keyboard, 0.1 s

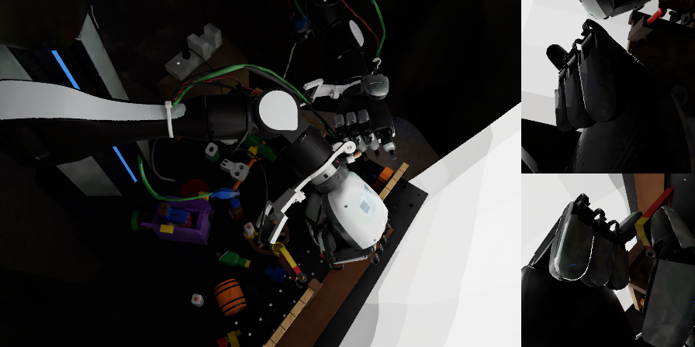R 111 558 176, 13 99 10, -77 3 64, 8, tips 39 88 67, 39 55 71, 24 75 5, 40 72 -8, 55 71 -20. L 175 418 317, 16 -80 -58, 23 60 -77, 53, tips 16 -111 82, 17 -33 85, 14 -73 18, 31 -74 7, 48 -74 -3. Camera 665, 0 88 48, 100 0 0

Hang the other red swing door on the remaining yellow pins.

R> d1 f2 x8 L> z6
